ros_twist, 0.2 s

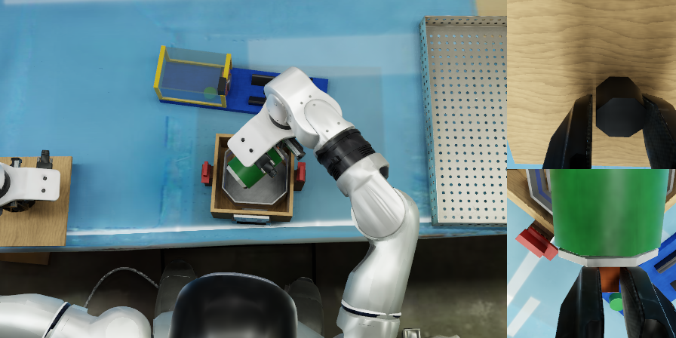R 330 -33 144, -5 3 -100, 70 71 -1, 12. L 204 381 73, -1 0 -100, -99 -13 1, 26. Camera 81 -17 955, 24 2 -97, 10 -99 0

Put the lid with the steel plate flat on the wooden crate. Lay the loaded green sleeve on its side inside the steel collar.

right_twist: {linear: {x: -0.014, y: -0.002, z: -0.026}, angular: {x: -0.08, y: 0.06, z: 0.11}}
right_gripper: {position: 0.000}
left_twist: {linear: {x: 0.000, y: 0.000, z: 0.000}, angular: {x: 0.00, y: 0.00, z: 0.00}}
left_gripper: {position: 0.000}
